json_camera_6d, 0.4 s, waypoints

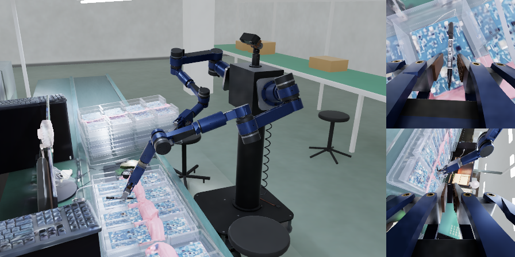R -111 21 1724, -51 50 -70, -3 -82 -57, 10. L -302 296 1495, -49 81 32, 5 -34 94, 26. Camera 859, 0 -94 -34
{"right": {"position": [-0.111, 0.021, 1.724], "rotation": [0.858, 0.272, -0.435, -0.026, -0.823, -0.567], "gripper": 0.010}, "left": {"position": [-0.302, 0.296, 1.495], "rotation": [-0.871, -0.474, -0.127, 0.049, -0.342, 0.938], "gripper": 0.026}}

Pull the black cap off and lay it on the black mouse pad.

{"right": {"position": [-0.111, 0.021, 1.724], "rotation": [0.858, 0.272, -0.435, -0.026, -0.823, -0.567], "gripper": 0.000}, "left": {"position": [-0.301, 0.277, 1.489], "rotation": [-0.871, -0.475, -0.128, 0.049, -0.343, 0.938], "gripper": 0.028}}
